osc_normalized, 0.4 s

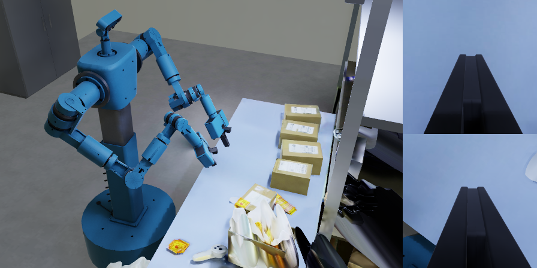R 552 -128 157, 36 36 -86, 50 -85 -15, 0. L 574 25 165, 47 -9 -88, -8 -100 6, 0. Base. Camera 950 -1553 1330, -25 79 -56, 95 30 0

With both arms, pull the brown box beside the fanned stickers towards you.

[0.000, 0.000, 0.000, 0.000, 0.000, 0.000, 1.00, 0.000, 0.000, 0.000, 0.000, 0.000, 0.000, 1.00, 0.124, 0.014, 0.006]
